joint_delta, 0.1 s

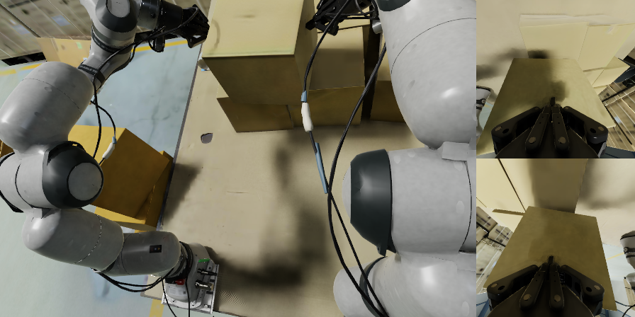R joints 10 4 -11 -103 56 109 67, 625 -131 480, 17 78 -61, -98 4 -22, 0. L joints 11 5 -13 -97 -43 112 -76, 644 147 487, 21 -65 -73, 97 3 25, 0. Camera -1 -205 1038, 37 35 -86, 13 -94 -32

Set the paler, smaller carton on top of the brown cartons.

R512572517592529504507499 L504566502592509449508499
